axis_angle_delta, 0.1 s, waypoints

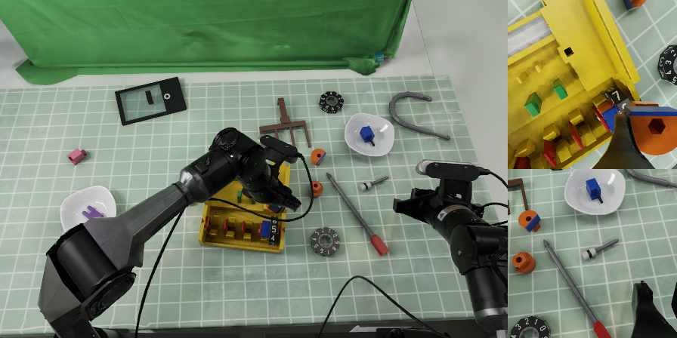R 263 -324 205, 63 -7 -77, -8 -100 3, 24. L 276 -44 144, 3 -29 -96, -57 -79 22, 39. Camera -1 -1 860, 44 0 -90, 0 -100 0

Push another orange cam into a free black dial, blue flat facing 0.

right rotation: 0.41 0.59 -0.69 0.4; gripper: 2.3
left position: -2.0 -5.8 -2.0; rotation: -0.31 0.07 -0.95 11.3; gripper: 0.0
